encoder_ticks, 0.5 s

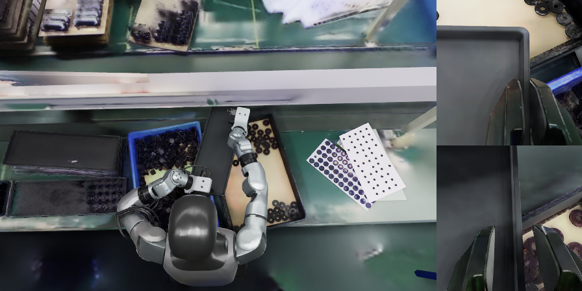R joints -87 -24 52 60 88 25 -33, 493 -145 104, 78 -20 -59, -25 -97 -1, 27. L joints -56 48 -41 -31 -31 51 -56, 189 -21 105, -19 -73 -66, -97 24 1, 6. Camera 7 -47 1110, 35 0 -94, 0 -100 0
1059,1772,2636,2733,3044,2330,1675,27,1412,2592,1579,1692,1695,2628,1411,6

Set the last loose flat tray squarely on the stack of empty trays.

1056,1758,2631,2709,3053,2343,1666,28,1412,2592,1580,1693,1695,2628,1411,0
